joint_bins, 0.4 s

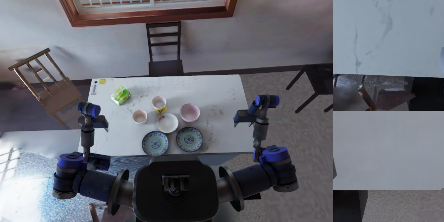R joints 118 -68 -67 -105 13 139 -5, 413 -483 158, -1 -1 -100, 0 -100 1, 90. L joints 59 83 -93 -109 -11 141 -20, 404 475 160, -2 -1 -100, 3 -100 0, 90. Camera -159 18 1399, 49 0 -87, -3 -100 -2

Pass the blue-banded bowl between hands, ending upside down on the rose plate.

129 129 128 129 128 128 128 254 121 136 131 139 135 123 115 131
